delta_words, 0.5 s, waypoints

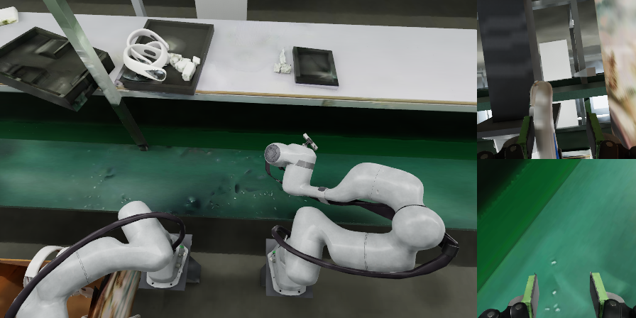R 313 1034 574, 54 76 36, 55 0 -84, 54. L -447 1258 -112, 6 37 93, -99 -10 10, 54. Camera 1211, 1 87 49, 100 -1 0

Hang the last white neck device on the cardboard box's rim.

R right 0 tipaway 0 L up 1 away 1 tipaway 0 open 1
